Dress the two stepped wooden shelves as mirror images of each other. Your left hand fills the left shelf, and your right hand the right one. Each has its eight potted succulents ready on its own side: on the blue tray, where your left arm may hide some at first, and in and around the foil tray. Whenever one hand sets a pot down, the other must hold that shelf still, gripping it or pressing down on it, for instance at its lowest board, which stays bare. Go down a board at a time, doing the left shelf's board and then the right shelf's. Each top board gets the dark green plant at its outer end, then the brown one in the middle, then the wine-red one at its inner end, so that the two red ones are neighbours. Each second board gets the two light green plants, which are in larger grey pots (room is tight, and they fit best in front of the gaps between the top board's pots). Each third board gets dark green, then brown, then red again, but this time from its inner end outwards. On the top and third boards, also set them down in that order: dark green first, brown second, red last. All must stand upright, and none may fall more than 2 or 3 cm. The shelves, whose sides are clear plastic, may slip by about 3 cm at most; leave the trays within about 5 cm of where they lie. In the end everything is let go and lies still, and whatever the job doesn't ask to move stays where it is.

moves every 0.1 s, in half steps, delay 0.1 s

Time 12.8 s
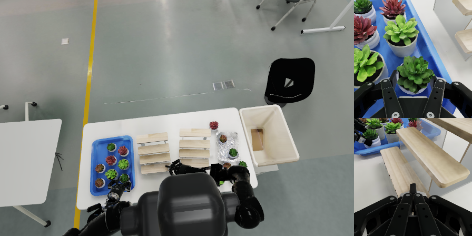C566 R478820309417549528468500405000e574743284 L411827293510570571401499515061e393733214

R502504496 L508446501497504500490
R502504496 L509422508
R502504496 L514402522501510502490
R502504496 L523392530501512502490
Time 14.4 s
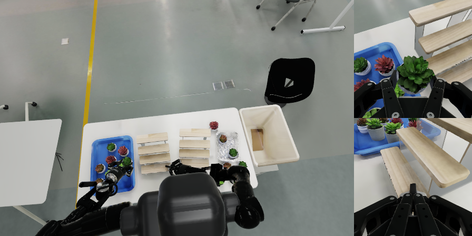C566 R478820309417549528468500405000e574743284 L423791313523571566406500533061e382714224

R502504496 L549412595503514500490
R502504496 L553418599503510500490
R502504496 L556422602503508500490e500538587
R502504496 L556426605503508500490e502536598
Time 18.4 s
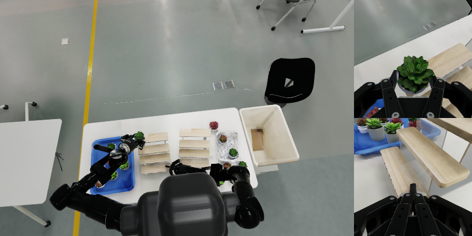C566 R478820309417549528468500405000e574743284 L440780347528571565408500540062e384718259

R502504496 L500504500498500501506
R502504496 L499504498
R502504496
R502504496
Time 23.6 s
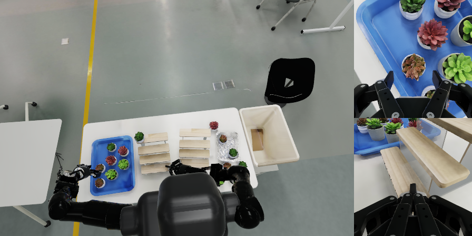C566 R478820309417549528468500405000e574743284 L366815305513594531408499540074e380711248

R502504496 L504502499
R502504496 L503502500
R502504496
R502504496
R502504496
R502504496
R502504496 L501516504
R502504496 L503532510
R502504496 L505548515
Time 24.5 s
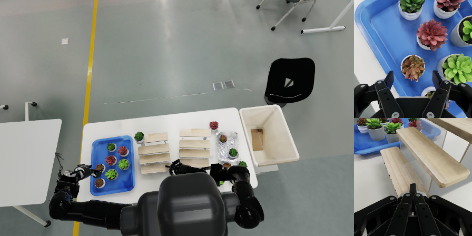C566 R478820309417549528468500405000e574743284 L367816305513594532408499540074e381713249

R502504496 L507558518
R502504496 L507558518
R502504496 L507554515
R502504496 L506546510
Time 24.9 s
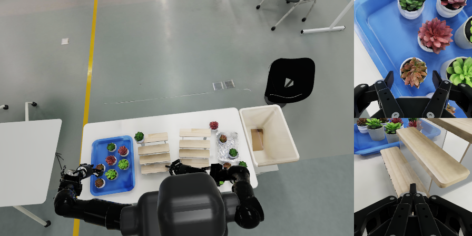C566 R478820309417549528468500405000e574743284 L367822307513594532408499540074e382717251

R502504496 L505538509
R502504496 L504530505
R502504496 L504524505
R502504496 L501518502
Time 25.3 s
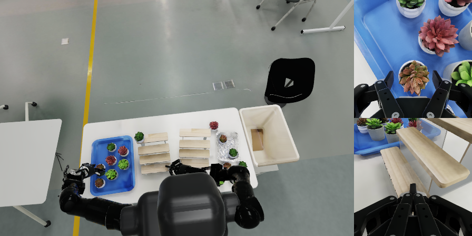C566 R478820309417549528468500405000e574743284 L368826309513594532408499540074e384722253

R502504496 L501512502
R502504496 L502508499498500501481
R502504496 L500506497498500501481
R502504496 L500504497498500501488
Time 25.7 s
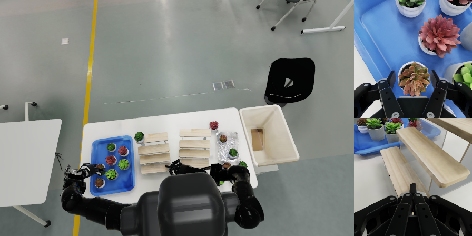C566 R478820309417549528468500405000e574743284 L368827309513594532408500540059e384723254

R502504496 L500504497
R502504496 L500504497
R502504496 L500504497
R502504496 L502488496498500501490
R502504496 L503470497
R502504496 L511442498498502501490
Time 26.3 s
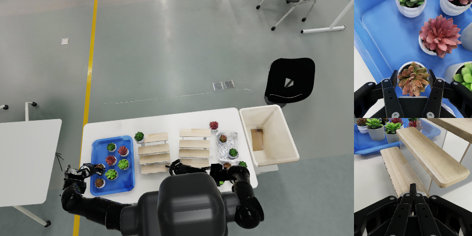C566 R478820309417549528468500405000e574743284 L368827309513594532408499540059e384723254

R502504496 L518416500500504500490
R502504496 L531386502501508502490
R502504496 L546366505501510502490
R502504496 L569350510501514502490
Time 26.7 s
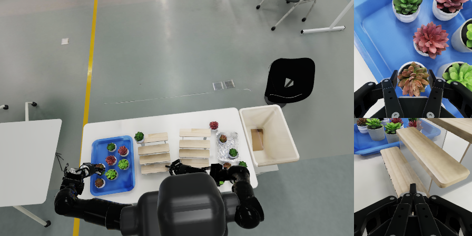C566 R478820309417549528468500405000e574743284 L372818309514594531409500542059e381714250

R502504496 L586340511501518502490
R502504496 L573372508501514502490
R502504496 L589374511501516502490
R502504496 L601374513501518502490
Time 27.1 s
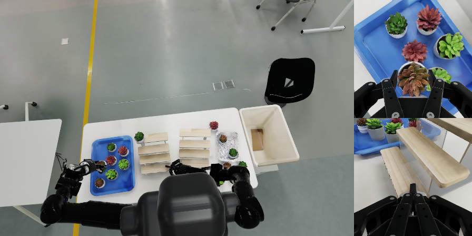C566 R478820309417549528468500405000e574743284 L379804310516594530411500546059e380704246

R502504496 L622372519501520502490
R502504496 L600396515501516502490
R502504496 L611398518501518502490
R502504496 L609408520501516502490
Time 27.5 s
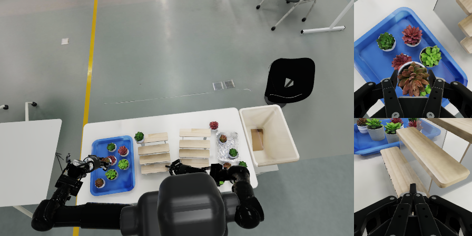C566 R478820309417549528468500405000e574743284 L391792312518594529415500552059e380697242

R502504496 L612412523501516502490
R502504496 L612418523501516502490
R502504496 L589434518501514502490e506468519
R502504496 L589440518500514503490
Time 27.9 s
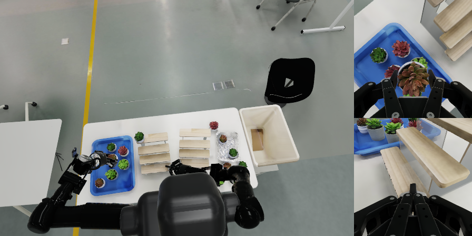C566 R478820309417549528468500405000e574743284 L404782315520594528418500557059e380694243

R502504496 L592444518500514503490
R502504496 L600444522500514503490
R502504496 L581452518500512503490
R502504496 L582454519500512503490
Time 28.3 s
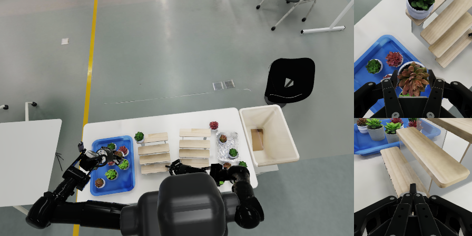C566 R478820309417549528468500405000e574743284 L415776318521594527421500562059e382689247

R502504496 L586454521500512503490
R502504496 L596454526498512501490
R502504496 L579462522498510501490
R502504496 L585462525500512503490
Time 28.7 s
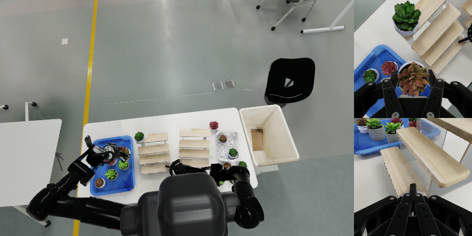C566 R478820309417549528468500405000e574743284 L425771321522594526425500566059e385683254

R502504496 L589464530500512503490
R502504496 L601464535501514502490
R502504496 L586470529500512500490e556446565
R502504496 L588474535500514500490e567446572
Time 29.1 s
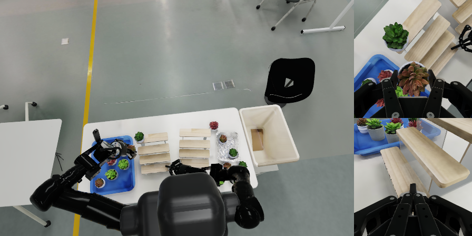C566 R478820309417549528468500405000e574743284 L435767324523594525428500569059e389678262

R502504496 L592476543500514500490
R502504496 L598476550501516502490
R502504496 L583480542501514502490
R502504496 L584490552501516502490e585464572
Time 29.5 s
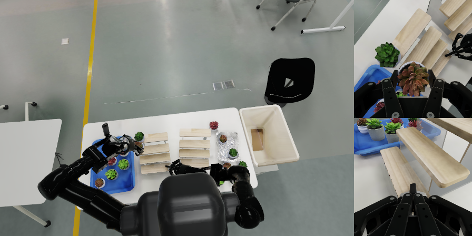C566 R478820309417549528468500405000e574743284 L445765328524594523432500573059e397673270

R502504496 L586496563502518499490e595470577
R502504496 L583500566502518499490
R502504496 L572516575502520499490
R502504496 L559526578502520499490
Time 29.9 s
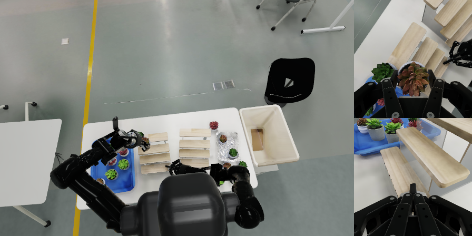C566 R478820309417549528468500405000e574743284 L454765334526594521437500578059e406671279

R502504496 L549534576502520499490e587516571
R502504496 L532542565500518500490e577520563
R502504496 L521544556500516500490
R502504496 L512540545500512500490
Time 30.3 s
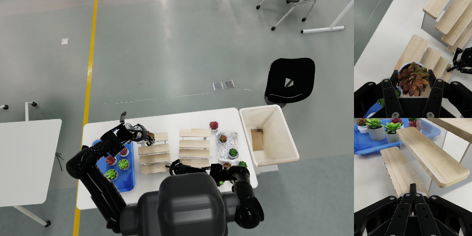C566 R478820309417549528468500405000e574743284 L460768343528594520443500582059e415672287

R502504496 L506536537501510502490
R502504496 L502532530501508502490
R502504496 L500528521500506500490
R502504496 L497524515e521512516
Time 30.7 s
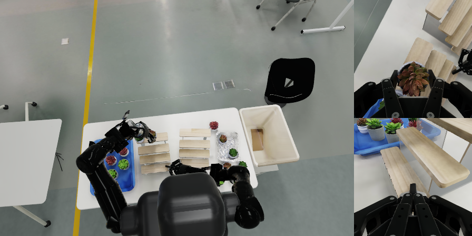C566 R478820309417549528468500405000e574743284 L461773347528594519446499584059e420675291

R502504496 L495522510e519508513
R502504496 L495520507
R502504496 L495518504
R502504496 L495516504
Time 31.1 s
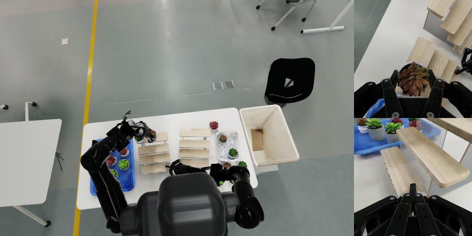C566 R478820309417549528468500405000e574743284 L461775348528594518447500585059e421676293

R502504496 L496512501
R502504496 L496508501
R502504496 L498504501
R502504496
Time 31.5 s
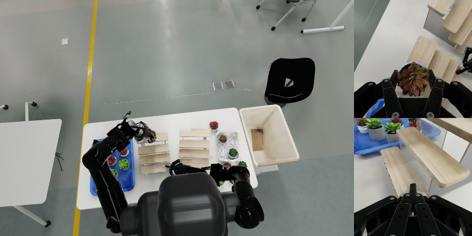C566 R478820309417549528468500405000e574743284 L460777348529594518448500585059e422677293

R502504496
R502504496
R502504496
R502504496
R502504496 L494506500
R502504496 L492512499
R502504496 L492516499
R502504496 L489518499
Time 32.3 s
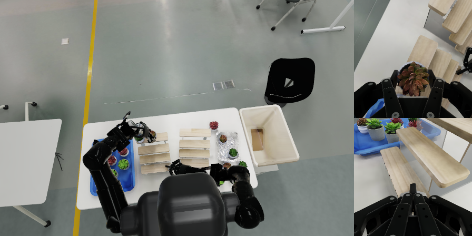C566 R478820309417549528468500405000e574743284 L460778348529594518447500585059e422678294

R502504496 L490516501
R502504496 L493514501
R502504496 L494510502
R502504496 L496506501
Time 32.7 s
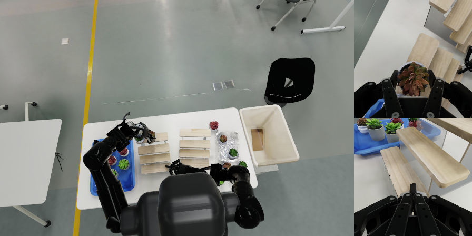C566 R478820309417549528468500405000e574743284 L459779348529594518447500585059e422679294

R502504496 L497504500501500502514
R502504496 L497502500501500502510
R502504496 L497502500501500502507
R502504496
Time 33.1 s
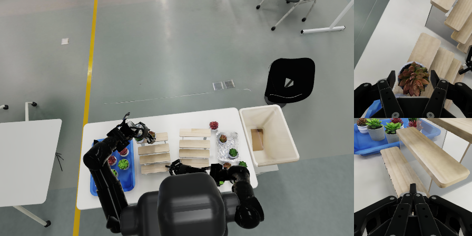C566 R478820309417549528468500405000e574743284 L459780349529594518447500585068e422679294

R502504496
R502504496
R502504496 L495486497
R502504496 L490470495
